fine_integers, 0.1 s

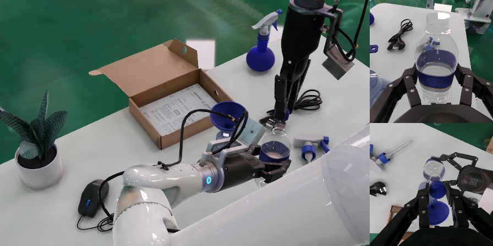R 347 -62 265, -10 18 -98, -27 94 21, 30. L 337 -47 139, 6 -89 -45, -99 -11 8, 64. Camera -162 590 1050, 56 -42 -72, -61 -79 0
34738,-6202,26533,4364,-30186,-3036,2992,33689,-4719,13863,16608,-14114,9349,6389

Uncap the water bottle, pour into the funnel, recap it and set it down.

34664,-5862,24684,4342,-30179,-3033,0,33700,-4702,13843,16625,-14102,9348,2427
